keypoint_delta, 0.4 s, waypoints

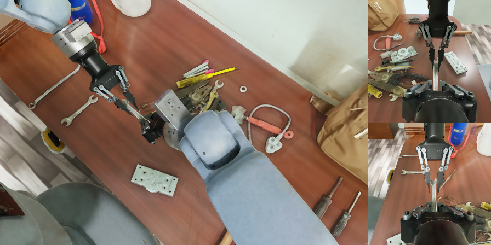R -101 644 282, -50 74 45, 67 0 74, 11. L -131 649 309, 53 69 -49, -67 -1 -74, 20. Camera 751, 0 92 39, 100 0 0

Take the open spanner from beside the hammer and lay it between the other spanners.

R501499500488501486513501513 L501499499512502517484502487
